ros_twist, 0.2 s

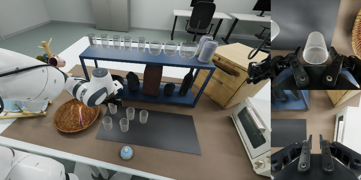R 438 -373 404, 26 2 -97, 5 -100 0, 22. L 456 264 60, 24 2 -97, -9 100 -1, 72. Camera -36 26 700, 72 13 -68, 19 -98 2

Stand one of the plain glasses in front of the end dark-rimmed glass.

right_twist: {linear: {x: 0.000, y: 0.000, z: 0.000}, angular: {x: 0.00, y: 0.00, z: 0.00}}
right_gripper: {position: 0.022}
left_twist: {linear: {x: 0.000, y: 0.000, z: 0.000}, angular: {x: 0.00, y: 0.00, z: 0.00}}
left_gripper: {position: 0.032}
